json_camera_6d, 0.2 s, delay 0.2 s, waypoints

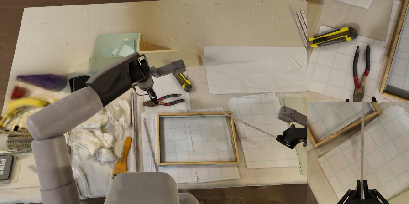R 478 138 982, -35 25 90, 48 -78 40, 5. L 2 -25 1073, 20 32 93, 34 86 -37, 48. Camera 1038, -1 -44 -90
{"right": {"position": [0.478, 0.138, 0.982], "rotation": [-0.802, -0.578, -0.149, 0.485, -0.776, 0.403], "gripper": 0.005}, "left": {"position": [0.002, -0.025, 1.073], "rotation": [0.919, -0.390, -0.060, 0.343, 0.864, -0.369], "gripper": 0.048}}

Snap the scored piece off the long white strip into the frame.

{"right": {"position": [0.428, 0.138, 0.983], "rotation": [-0.853, -0.474, -0.221, 0.344, -0.826, 0.446], "gripper": 0.000}, "left": {"position": [0.002, -0.026, 1.074], "rotation": [0.921, -0.384, -0.060, 0.338, 0.867, -0.365], "gripper": 0.048}}
